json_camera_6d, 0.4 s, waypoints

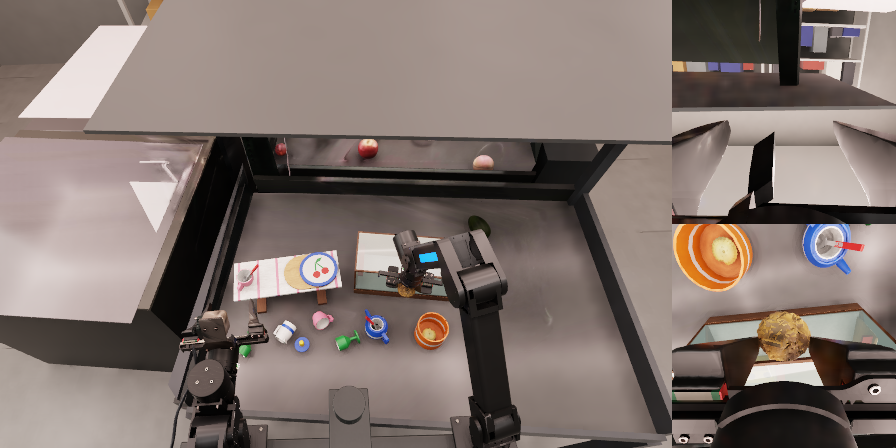R 204 179 1122, 5 41 91, -98 -16 12, 49. L -223 174 815, -7 -75 65, -100 10 0, 84. Camera 1219, -2 -57 -82
{"right": {"position": [0.204, 0.179, 1.122], "rotation": [-0.197, 0.897, -0.396, -0.979, -0.161, 0.124], "gripper": 0.049}, "left": {"position": [-0.223, 0.174, 0.815], "rotation": [0.062, 0.652, 0.756, -0.995, 0.097, -0.002], "gripper": 0.084}}

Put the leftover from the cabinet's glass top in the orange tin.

{"right": {"position": [0.286, 0.273, 1.129], "rotation": [-0.420, 0.774, -0.475, -0.907, -0.337, 0.253], "gripper": 0.038}, "left": {"position": [-0.223, 0.174, 0.815], "rotation": [0.062, 0.652, 0.756, -0.995, 0.097, -0.002], "gripper": 0.084}}
